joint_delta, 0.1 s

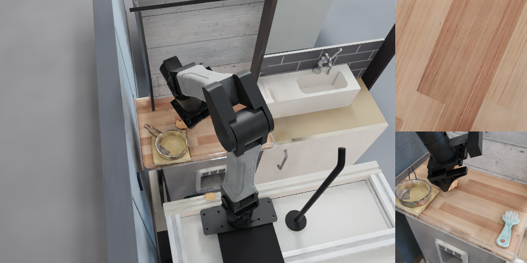R joints 17 98 60 -42 19 84, 315 84 28, 25 -26 -93, -91 -39 -14, 52. Camera -252 167 903, 51 -11 -85, -19 -98 1

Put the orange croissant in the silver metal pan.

R500499482513498500499
